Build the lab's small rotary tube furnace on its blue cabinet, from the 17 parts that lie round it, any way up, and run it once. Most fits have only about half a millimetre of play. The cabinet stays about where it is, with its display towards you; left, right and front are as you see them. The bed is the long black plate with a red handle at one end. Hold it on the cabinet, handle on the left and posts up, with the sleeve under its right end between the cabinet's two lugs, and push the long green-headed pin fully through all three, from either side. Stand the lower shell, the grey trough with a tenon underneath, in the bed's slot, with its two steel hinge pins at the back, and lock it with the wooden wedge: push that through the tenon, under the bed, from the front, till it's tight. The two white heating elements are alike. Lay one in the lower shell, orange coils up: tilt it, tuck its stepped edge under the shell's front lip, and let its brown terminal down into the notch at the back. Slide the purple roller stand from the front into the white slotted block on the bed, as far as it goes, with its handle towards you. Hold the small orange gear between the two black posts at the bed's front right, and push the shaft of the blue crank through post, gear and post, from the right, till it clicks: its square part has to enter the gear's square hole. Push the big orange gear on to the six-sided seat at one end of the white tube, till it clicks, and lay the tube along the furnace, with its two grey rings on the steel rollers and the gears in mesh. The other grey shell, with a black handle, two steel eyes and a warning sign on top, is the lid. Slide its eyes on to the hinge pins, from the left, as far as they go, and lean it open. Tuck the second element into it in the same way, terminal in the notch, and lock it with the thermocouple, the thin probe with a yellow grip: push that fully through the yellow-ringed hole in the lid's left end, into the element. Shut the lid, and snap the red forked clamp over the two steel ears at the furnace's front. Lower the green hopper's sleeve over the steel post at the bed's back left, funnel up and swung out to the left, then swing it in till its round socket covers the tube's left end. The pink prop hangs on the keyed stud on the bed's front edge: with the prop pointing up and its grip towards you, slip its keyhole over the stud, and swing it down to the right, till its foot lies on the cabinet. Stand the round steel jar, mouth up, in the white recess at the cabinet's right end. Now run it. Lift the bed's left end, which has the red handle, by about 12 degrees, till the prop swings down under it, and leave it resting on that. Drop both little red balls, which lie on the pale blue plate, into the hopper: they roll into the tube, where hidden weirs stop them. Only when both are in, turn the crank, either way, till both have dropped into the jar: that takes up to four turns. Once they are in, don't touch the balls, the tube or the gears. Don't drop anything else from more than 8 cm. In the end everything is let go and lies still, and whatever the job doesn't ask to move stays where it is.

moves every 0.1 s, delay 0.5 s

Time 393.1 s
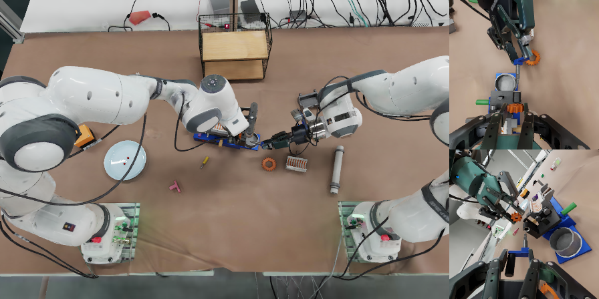C570 R535733337407532484515576563039e623603308 L511729346523597495480500402030e405604305

L497509500
L497509500
L497509499
L497509499
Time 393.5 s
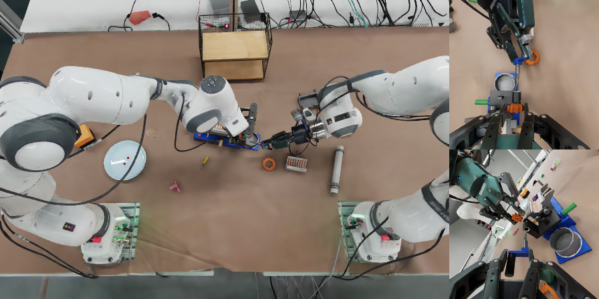C570 R535733337407532484515576563039e623603308 L511729346523597495480500402030e405605306

L499509499
L500507499
L502505500
L501505501
L500505501
L500506501
L500505501
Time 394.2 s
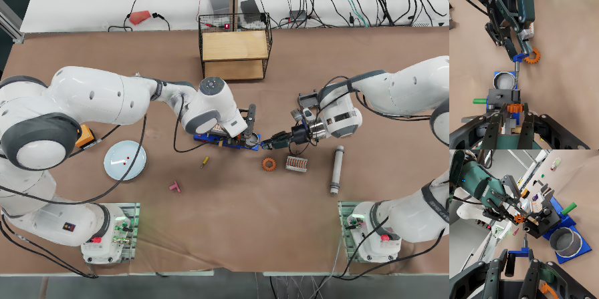C570 R535733337407532484515576563039e623603308 L510731345523597495480500402030e405605306

L500503501
hold
hold
hold
